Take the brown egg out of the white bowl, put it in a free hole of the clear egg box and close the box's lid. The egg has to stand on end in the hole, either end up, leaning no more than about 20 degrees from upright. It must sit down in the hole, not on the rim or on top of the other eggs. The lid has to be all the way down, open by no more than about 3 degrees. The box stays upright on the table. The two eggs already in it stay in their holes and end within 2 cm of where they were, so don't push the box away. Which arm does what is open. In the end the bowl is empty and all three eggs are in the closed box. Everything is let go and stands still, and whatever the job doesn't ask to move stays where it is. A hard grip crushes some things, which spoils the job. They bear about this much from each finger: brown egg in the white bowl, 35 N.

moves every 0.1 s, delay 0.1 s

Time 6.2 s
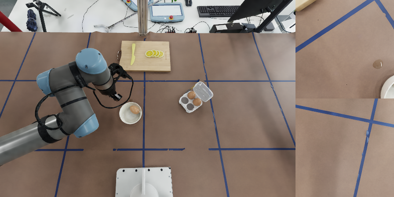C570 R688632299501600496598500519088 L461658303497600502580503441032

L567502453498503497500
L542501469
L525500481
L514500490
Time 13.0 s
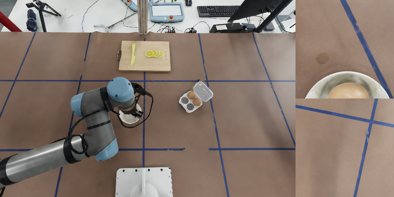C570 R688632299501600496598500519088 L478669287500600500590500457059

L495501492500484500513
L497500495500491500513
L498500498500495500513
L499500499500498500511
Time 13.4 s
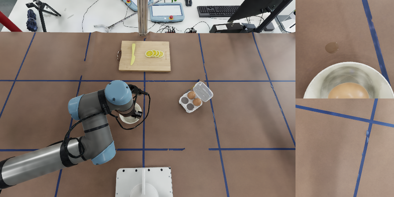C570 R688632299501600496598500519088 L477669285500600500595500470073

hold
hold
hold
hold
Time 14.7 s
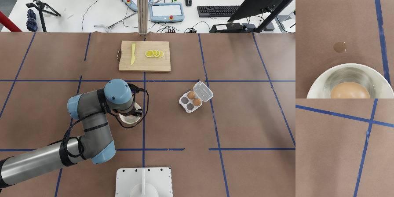C570 R688632299501600496598500519088 L477668286500600500599500489072

L502493507503469500500
L502495505504469501500
L501496504504469501500
L501497502504469501500
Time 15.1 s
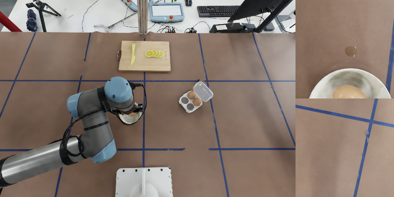C570 R688632299501600496598500519088 L477666288499600502599501515072

L502498501504469501500
L502498501505469501500
L502499501506470502500
L502499501506470503500
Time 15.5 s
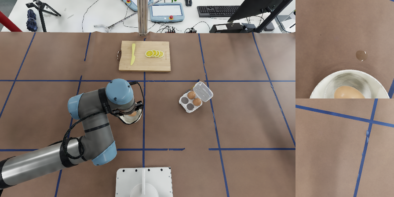C570 R688632299501600496598500519088 L477666288496600506591501542072

L501499500507470504500
L501499500507470505500
L501499500507470506500
L501499500507470506500
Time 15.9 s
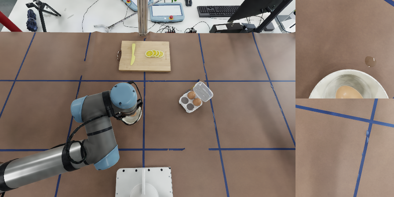C570 R688632299501600496598500519088 L477666288491599509579501561072

L501500500508471507500
L500501500508471508500
L501502500509473510480
L501502500509474512480
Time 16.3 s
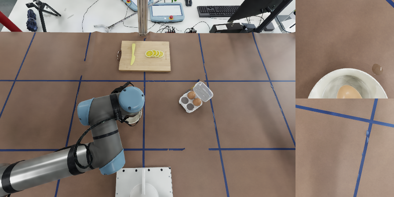C570 R688632299501600496598500519088 L477666288483598512562501578072

L501503500509475515480
L501503500509475516490
L501503500510477518488
L501503500510480520500
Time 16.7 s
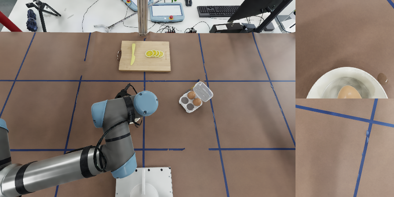C570 R688632299501600496598500519088 L477667288468594514544501590052

L501503500510484521500
L501502500509488521500
L501502499507491518500
L501501499505494514500
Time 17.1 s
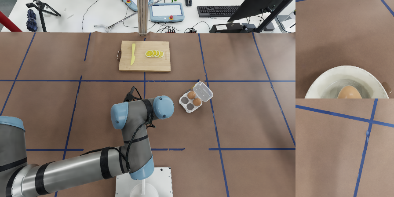C570 R688632299501600496598500519088 L477668288450585516532501595052

L501500499503496510483
L501500500502498506483
L502499500501499503483
hold
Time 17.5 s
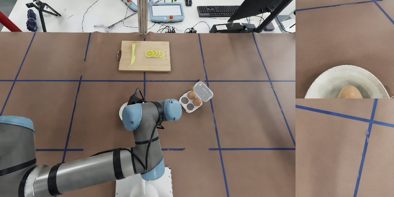C570 R688632299501600496598500519088 L477669288443581517529501596043

L501499500501500501491
L501499500500500500493
L501500500500500500493
L501500500500500500493
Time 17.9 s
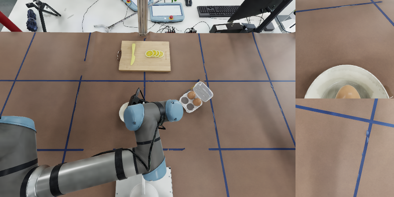C570 R688632299501600496598500519088 L477668288443580517529500596043

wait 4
L500491500
L500482500
L502467501500501500490
L503455502500503500490
L510444505500508500490
L515437507500512500490
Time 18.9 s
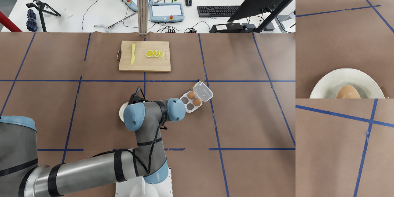C570 R688632299501600496598500519088 L478661288443580518531501595043

L522434508500517500490
L526434510500521500490
L527441509500522500490
L527448508500521500490
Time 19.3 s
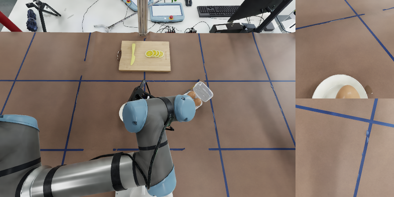C570 R688632299501600496598500519088 L483645290446580526544501590043

L520463506500516500490
L514476504500510500490
L508486502500506500490
L504493501500503500490
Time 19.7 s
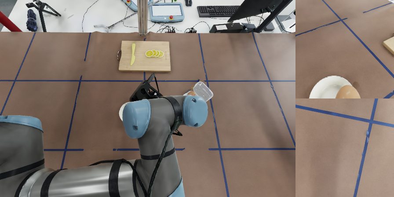C570 R688632299501600496598500519088 L488637291450580532555501584043

L502496500
L501498500
hold
hold
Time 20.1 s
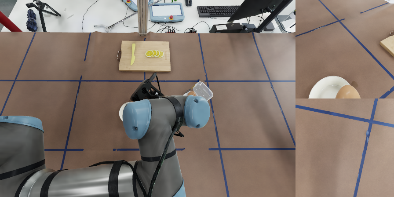C570 R688632299501600496598500519088 L488636291450580533556501583043

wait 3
L501501500501499499490
L505504502502498497490
L511508504503497493490
L519514506505495489490
L527520508506492485490
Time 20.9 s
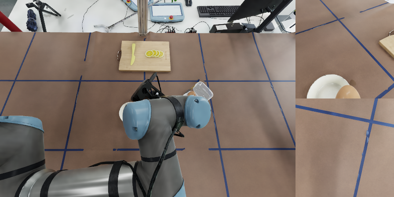C570 R688632299501600496598500519088 L491636292453582534555497584043

L534525510507490481490
L541528513508487477490
L547530515509485473490
L552531517510483469490
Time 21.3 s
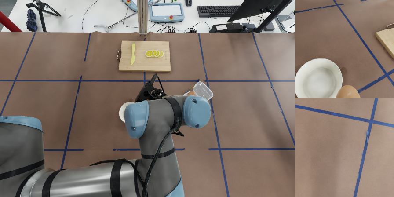C570 R688632299501600496598500519088 L502643295467587536544481588043

L556530518510481466490
L560529518509480463490
L561526518507479461490
L562523517506478459490
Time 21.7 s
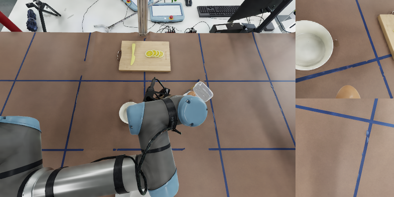C570 R688632299501600496598500519088 L517650298488591539520464591043

L561519516504478458490
L559514515502478457490
L555510514500478457490
L551505512498479457490
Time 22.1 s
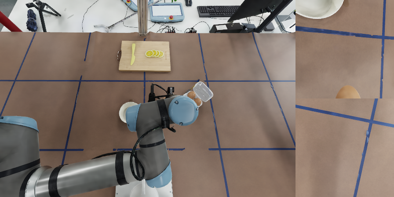C570 R688632299501600496598500519088 L530653301511590541493459591043

L546501511497480458490
L541497509495481459490
L536494507494483461490
L530492505493485463490
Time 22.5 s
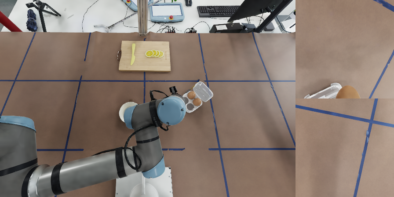C570 R688632299501600496598500519088 L542653303535583543465469589043

L524491504493487466490
L519490503493489469490
L514490502493490473490
L510491502493492477490
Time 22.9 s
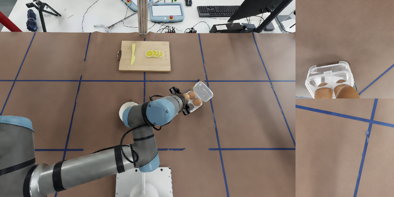C570 R688632299501600496598500519088 L549650304553573543449487585043

L506493501494494482490
L503495502496496487490
L500498502497497492490
L498500502499498496490
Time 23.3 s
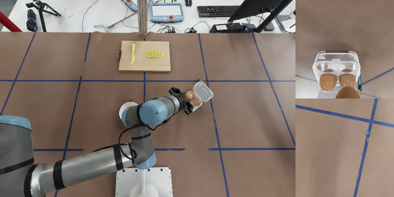C570 R688632299501600496598500519088 L551647303562567542444499583043

L497502502
L497502502
L497503502
L497503502
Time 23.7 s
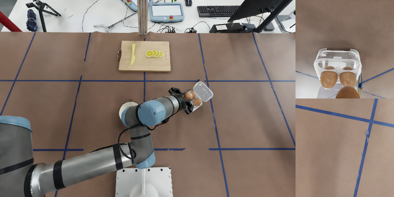C570 R688632299501600496598500519088 L551647304562566542443500582043

L498502501
L499501501
hold
hold
